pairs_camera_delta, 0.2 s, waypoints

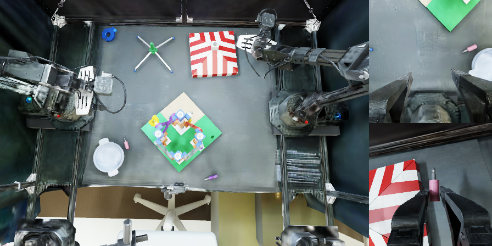R 265 -349 925, -8 -54 84, 98 12 17, 13. L -270 -83 750, 36 17 92, -3 98 -17, 56. Camera 935, 0 -18 -98

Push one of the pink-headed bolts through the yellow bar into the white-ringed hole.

R: position x=-27 y=+39 z=-19 rotation rx=-0.5 ry=-7.9 rz=-16.3 grip=-13 | L: position x=+0 y=+0 z=+0 rotation rx=-0.1 ry=+0.0 rz=+0.0 grip=+1
